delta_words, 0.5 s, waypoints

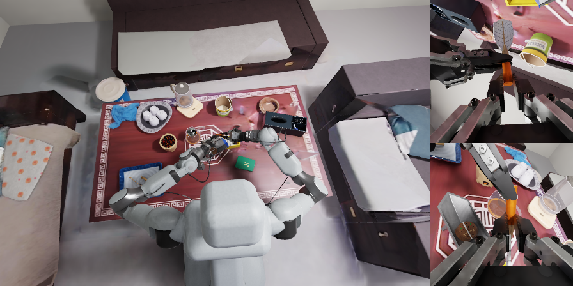R 36 1161 518, -81 51 28, 7 -40 92, 12. L 15 1135 505, 51 41 75, -81 52 26, 12. Camera 1411, 0 93 37, 100 0 0

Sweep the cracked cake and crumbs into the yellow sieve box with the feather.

R right 1 near 1 tipaway 0 close 12 L left 5 up 4 near 5 ccw 1 open 25
